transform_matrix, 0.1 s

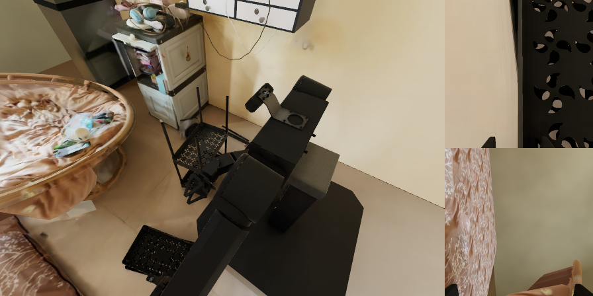R 220 222 425, 5 100 -1, 1 1 100, 66. L 208 501 67, 62 16 -77, 25 -97 0, 26. Camera -51 397 1097, 35 -52 -78, -83 -56 0
right matrix: -0.999 0.009 0.051 0.220 0.051 0.007 0.999 0.222 0.009 1.000 -0.007 0.425; gripper: 0.066
left matrix: 0.746 0.251 0.617 0.208 0.194 -0.968 0.160 0.501 0.637 0.000 -0.771 0.067; gripper: 0.026

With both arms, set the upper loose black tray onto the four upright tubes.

right matrix: -0.999 0.010 0.053 0.220 0.053 0.006 0.999 0.222 0.009 1.000 -0.007 0.425; gripper: 0.067
left matrix: 0.741 0.252 0.623 0.214 0.192 -0.968 0.163 0.504 0.644 -0.001 -0.765 0.064; gripper: 0.020
